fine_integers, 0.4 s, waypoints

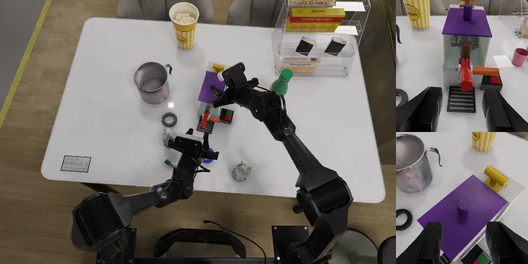R 478 -26 228, 61 44 -66, 57 -82 -1, 38. L 344 49 150, 92 -20 -35, -22 -98 0, 35. Camera 13 40 978, 38 1 -92, 6 -100 1
47799,-2562,22769,-25292,-7812,-11428,3801,34367,4936,14962,24645,-2677,17176,3514

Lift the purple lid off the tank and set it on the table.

49905,-998,21408,-25290,-7397,-11830,4010,34374,4929,14975,24642,-2673,17179,3423
